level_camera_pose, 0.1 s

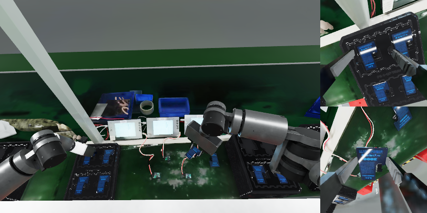R 168 707 294, -8 99 -10, 71 -1 -71, 50. L -362 727 303, 7 96 25, 96 0 -28, 67. Base. Camera 848, -1 78 63, 100 1 0
R542677323492599490571499429050 L410682326507596525596500472067 B500500500

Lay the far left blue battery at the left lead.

R532678320493599492564498423036
